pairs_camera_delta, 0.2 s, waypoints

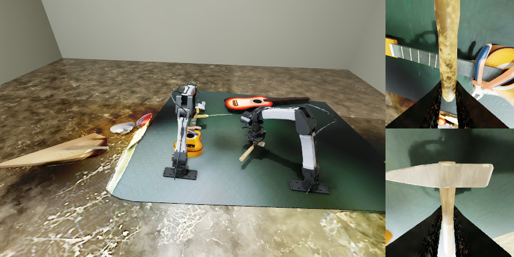R 385 114 1285, 3 83 56, 75 35 -56, 21. L -7 -92 1506, 2 73 69, 7 68 -73, 24. Camera 914, 0 -82 -57

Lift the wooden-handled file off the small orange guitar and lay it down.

R: position x=+40 y=+2 z=+8 rotation rx=+0.5 ry=-3.9 rz=-1.5 grip=-21 | L: position x=+26 y=+6 z=-25 rotation rx=+1.0 ry=-4.0 rz=-2.7 grip=-24
